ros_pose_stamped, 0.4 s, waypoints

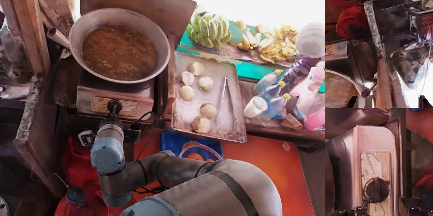R 401 38 112, 72 11 -69, -68 -11 -73, 47. L 372 369 439, 48 0 -88, 0 100 0, 88. Camera -15 -12 912, 53 -12 -84, 19 -95 26
right_pose: {position: {x: 0.4005, y: 0.0383, z: 0.1117}, orientation: {x: -0.698, y: 0.596, z: -0.259, w: 0.300}}
right_gripper: {position: 0.0472}
left_pose: {position: {x: 0.3720, y: 0.3687, z: 0.4390}, orientation: {x: 0.002, y: 0.969, z: 0.001, w: 0.249}}
left_gripper: {position: 0.0876}

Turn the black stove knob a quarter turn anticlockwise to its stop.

right_pose: {position: {x: 0.4254, y: 0.0413, z: 0.0933}, orientation: {x: -0.676, y: 0.576, z: -0.301, w: 0.349}}
right_gripper: {position: 0.0168}
